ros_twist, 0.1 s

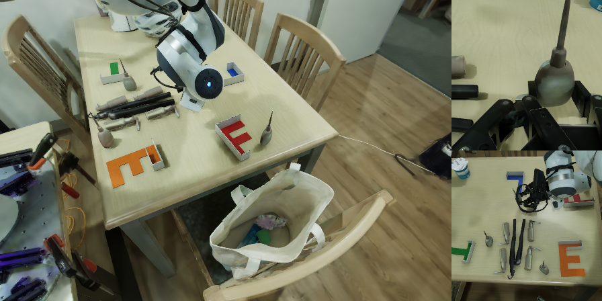R 619 277 69, 20 82 -53, 97 -12 19, 43. Camera 353 -426 584, 31 54 -78, 87 -50 0

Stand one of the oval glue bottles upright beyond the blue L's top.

twist: {linear: {x: 0.006, y: 0.031, z: -0.084}, angular: {x: 0.09, y: 0.17, z: -0.12}}
gripper: {position: 0.004}
